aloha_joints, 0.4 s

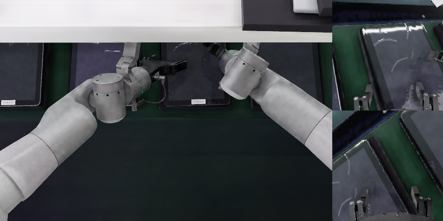R joints 61 19 -80 -64 127 2 -55, 615 -93 46, 56 3 -83, -43 -84 -32, 71. L joints -57 28 83 -69 -100 17 16, 595 41 49, 60 -45 -66, -27 -89 37, 71. Camera 132 53 1098, 31 -1 -95, -2 -100 0
[-0.990, 0.488, 1.446, -1.200, -1.748, 0.291, 0.282, 1.00, 1.061, 0.332, -1.390, -1.119, 2.208, 0.026, -0.953, 1.00]

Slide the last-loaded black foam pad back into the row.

[-1.044, 0.632, 1.391, -1.465, -1.838, 0.351, 0.433, 1.00, 1.120, 0.459, -1.337, -1.374, 2.259, 0.009, -1.114, 0.99]
